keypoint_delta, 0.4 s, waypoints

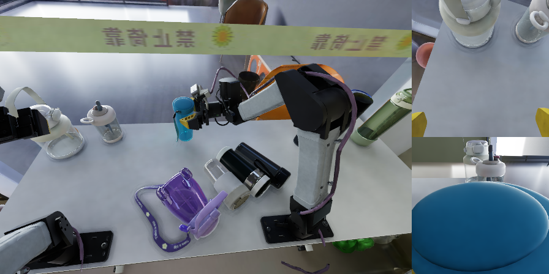R -60 411 457, -98 14 -11, -11 -2 99, 65. L -408 306 241, -21 87 44, 90 0 44, 93. Camera 542, 4 76 65, 100 -5 0

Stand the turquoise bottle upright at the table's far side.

R501513500502501473498504532 L500500500504500502496500498
